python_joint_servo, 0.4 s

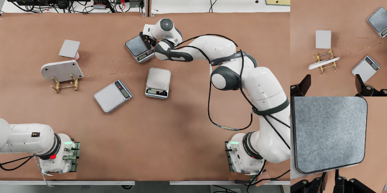R joints 29 70 13 -55 -25 151 -75, 721 2 27, 40 25 -88, 72 51 47, 17. L joints 2 -2 -13 -85 0 84 -1, 526 432 516, 2 0 -100, -17 -99 -1, 84. Camera -90 33 1036, 36 0 -93, 0 -100 0
right.servo_j([0.505, 1.220, 0.220, -0.959, -0.429, 2.635, -1.309])
right.gripper.move(0.017)
left.servo_j([0.030, -0.038, -0.222, -1.489, 0.004, 1.459, -0.026])
left.gripper.move(0.084)

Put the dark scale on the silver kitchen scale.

right.servo_j([0.516, 1.234, 0.233, -0.933, -0.420, 2.609, -1.319])
